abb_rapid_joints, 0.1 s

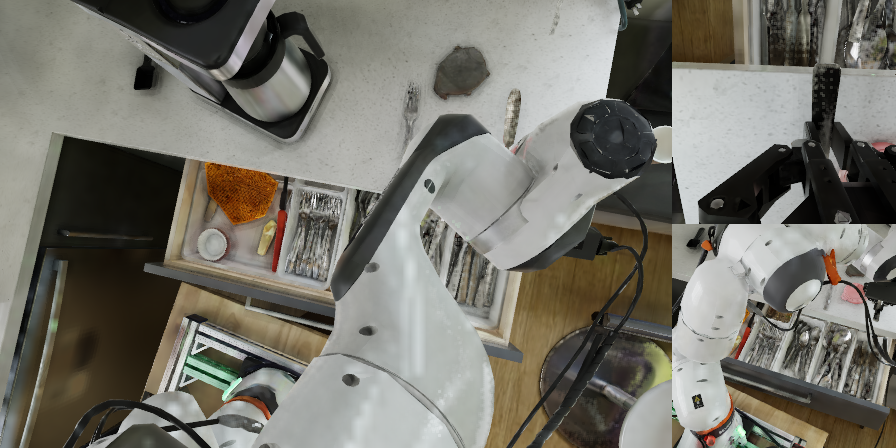R joints -45 20 19 -114 -5 136 -35, 547 -278 63, 5 1 -100, -16 99 0, 17. Camera 384 -153 753, 1 18 -98, 33 -93 -16
MoveAbsJ [-45.3,20.1,18.6,-114.5,-5.1,136.0,-34.6], vmax, fine, tool0;
g_MoveTo 16.8;

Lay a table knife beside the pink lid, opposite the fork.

MoveAbsJ [-41.9,26.8,17.5,-105.9,-8.0,133.0,-29.8], vmax, fine, tool0;
g_MoveTo 0.3;
